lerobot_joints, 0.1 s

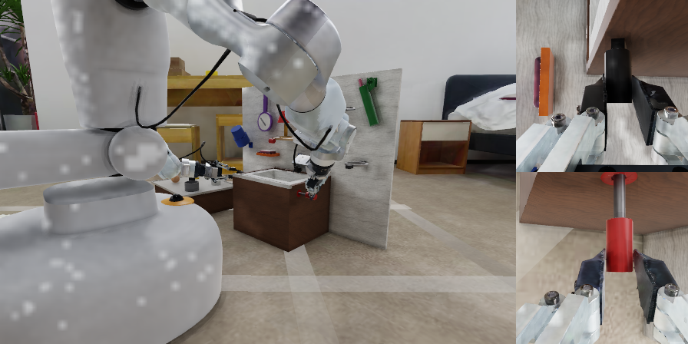R joints -42 36 -12 93 -13 0 -39, 485 -198 201, 41 49 -77, 86 8 51, 19. L joints 35 -33 57 -88 23 15 -47, 470 185 221, 90 -42 -14, -16 -1 -99, 19. Camera -212 -768 448, 62 76 -18, 77 -63 0
{"right_j1.pos": -41.7, "right_j2.pos": 35.8, "right_j3.pos": -11.6, "right_j4.pos": 92.9, "right_j5.pos": -13.0, "right_j6.pos": 0.3, "right_j7.pos": -39.1, "right_grip.pos": 20, "left_j1.pos": 35.1, "left_j2.pos": -33.3, "left_j3.pos": 57.4, "left_j4.pos": -88.3, "left_j5.pos": 23.1, "left_j6.pos": 14.8, "left_j7.pos": -47.0, "left_grip.pos": 20}

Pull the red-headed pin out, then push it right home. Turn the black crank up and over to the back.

{"right_j1.pos": -41.7, "right_j2.pos": 35.8, "right_j3.pos": -11.6, "right_j4.pos": 92.9, "right_j5.pos": -13.0, "right_j6.pos": 0.3, "right_j7.pos": -39.1, "right_grip.pos": 18, "left_j1.pos": 33.5, "left_j2.pos": -30.9, "left_j3.pos": 56.8, "left_j4.pos": -91.7, "left_j5.pos": 22.3, "left_j6.pos": 14.8, "left_j7.pos": -44.4, "left_grip.pos": 14}
